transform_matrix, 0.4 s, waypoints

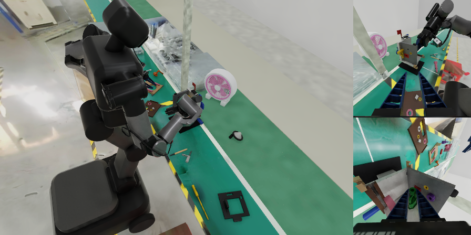R 341 -19 142, 20 71 -68, -5 70 71, 18. L 226 165 198, 56 -78 -27, -81 -58 2, 30. Camera -130 -892 1081, 31 62 -73, 90 -43 1
right matrix: -0.978 -0.051 0.201 0.341 0.109 0.700 0.706 -0.019 -0.177 0.712 -0.680 0.142; gripper: 0.018
left matrix: 0.175 -0.812 0.557 0.226 -0.212 -0.583 -0.784 0.165 0.962 0.019 -0.274 0.198; gripper: 0.030

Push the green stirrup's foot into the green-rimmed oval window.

right matrix: -0.978 -0.051 0.201 0.345 0.109 0.700 0.706 -0.019 -0.177 0.713 -0.679 0.142; gripper: 0.000
left matrix: 0.175 -0.812 0.557 0.226 -0.211 -0.584 -0.784 0.165 0.962 0.020 -0.273 0.198; gripper: 0.031
